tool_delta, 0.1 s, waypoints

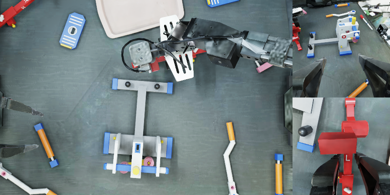R 69 836 135, -18 98 -5, -25 0 97, 22. L -222 684 -45, 91 39 -16, -17 -1 -99, 58. Camera 871, 2 100 3, 100 -2 0

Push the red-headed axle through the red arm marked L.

R501500465500500500501 L500500500500500500501
